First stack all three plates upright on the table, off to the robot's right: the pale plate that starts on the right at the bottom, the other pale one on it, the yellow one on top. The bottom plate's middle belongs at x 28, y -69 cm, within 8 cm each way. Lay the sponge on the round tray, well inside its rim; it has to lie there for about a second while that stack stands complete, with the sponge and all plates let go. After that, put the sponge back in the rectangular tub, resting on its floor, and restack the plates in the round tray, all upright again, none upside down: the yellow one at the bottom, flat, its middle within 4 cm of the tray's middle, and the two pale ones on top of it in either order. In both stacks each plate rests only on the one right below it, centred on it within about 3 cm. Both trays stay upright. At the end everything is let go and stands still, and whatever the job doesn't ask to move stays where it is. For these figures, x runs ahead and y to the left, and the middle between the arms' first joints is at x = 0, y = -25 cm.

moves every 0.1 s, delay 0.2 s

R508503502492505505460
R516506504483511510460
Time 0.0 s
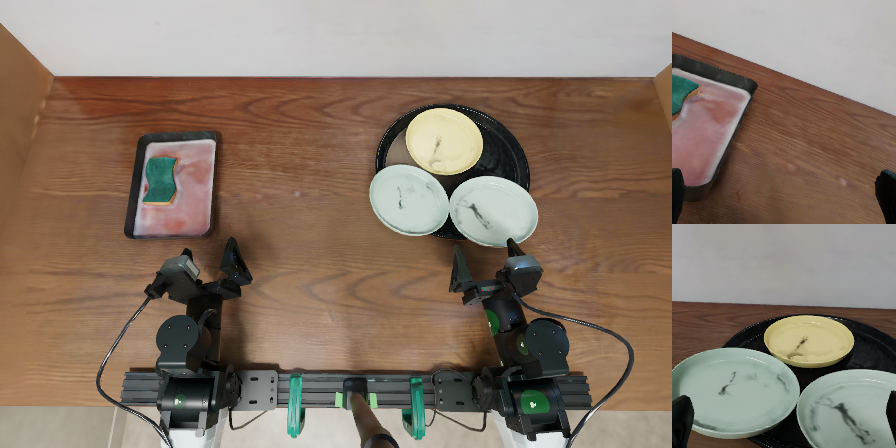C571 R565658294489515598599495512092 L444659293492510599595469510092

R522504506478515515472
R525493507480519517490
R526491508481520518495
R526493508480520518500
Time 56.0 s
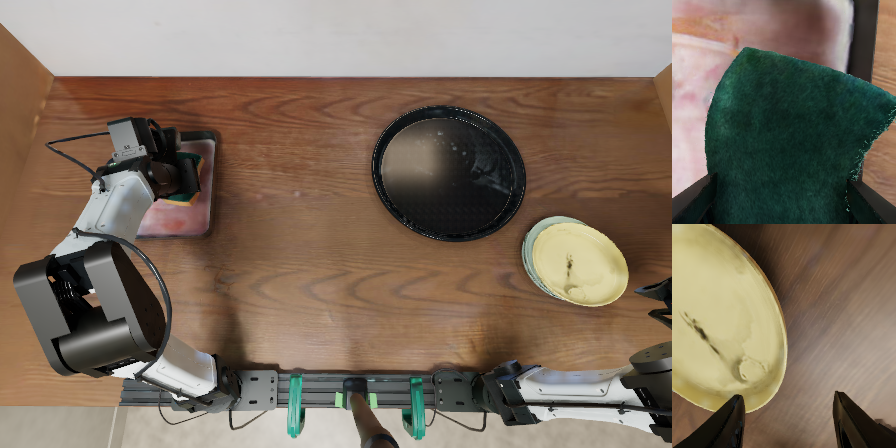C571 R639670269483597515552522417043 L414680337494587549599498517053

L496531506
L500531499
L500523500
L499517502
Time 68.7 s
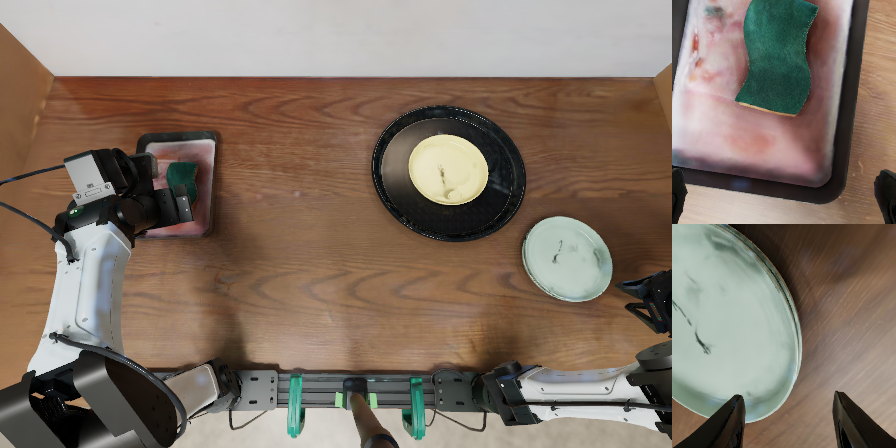C571 R636679273477594526550535421042 L417665315493586551598498517091

R499501498
hold
hold
hold
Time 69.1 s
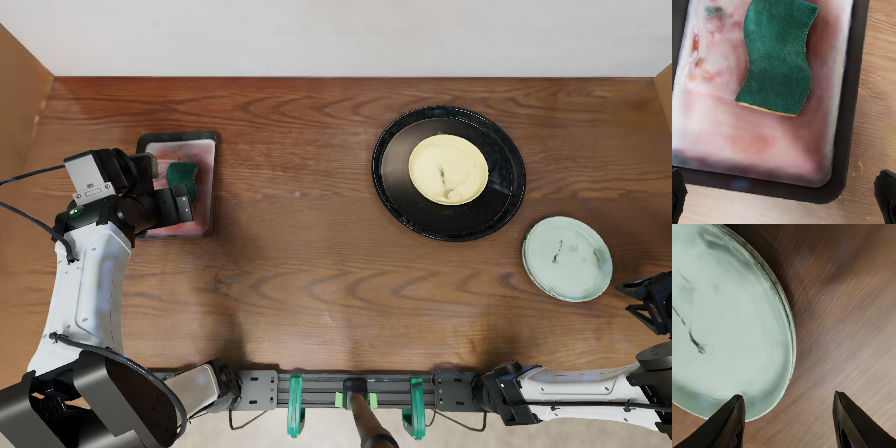C571 R636679273477594525550534420042 L417665315493586551598498517091

hold
R497510502
R495521505501500501500
R493528508501500502500
R493530510501501503500
R492526511501501503500
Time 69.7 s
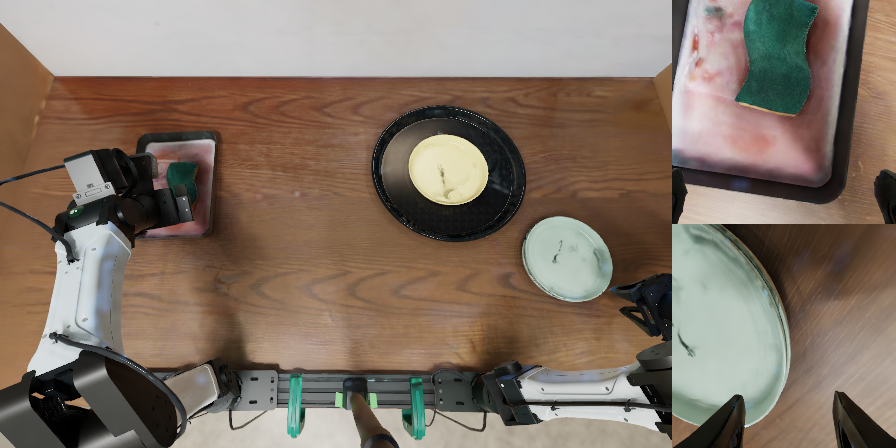C571 R635684272477594525550534420042 L417665315493586551598498517091

R492520512502501503500
R494516512
R495514513
R495509511
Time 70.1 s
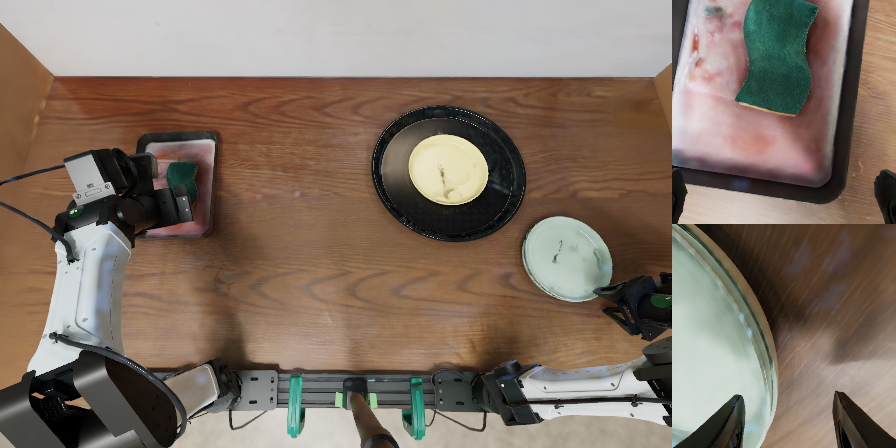C571 R634692273476594525550534420042 L417665315493586551598498517091

R496504509
R498501508
R498501509
R498501508
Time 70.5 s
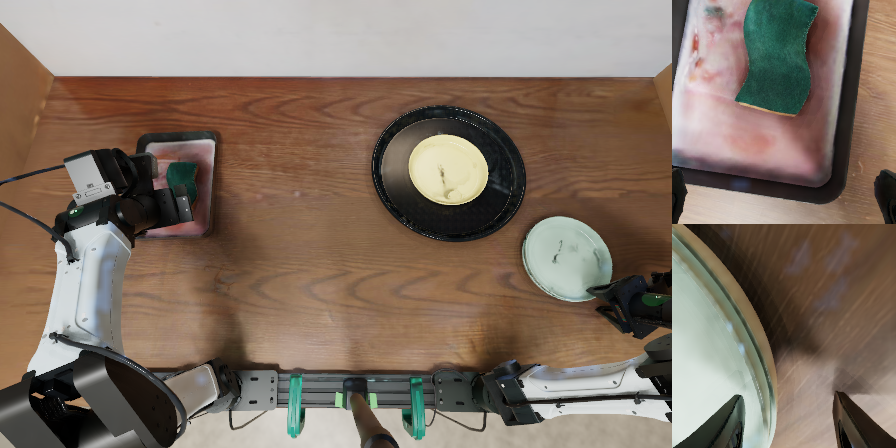C571 R633695274475594525549534420042 L417665315493586551598498517091

R498500506
R499500504
R500500503
hold
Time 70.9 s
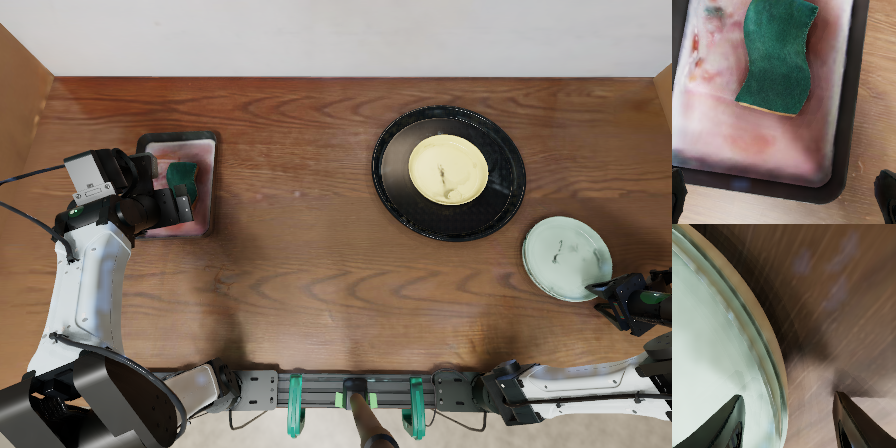C571 R632695276474593526548536420042 L417665315493586551598498517091

hold
hold
hold
R501500500499499499460
R501500500499499499460
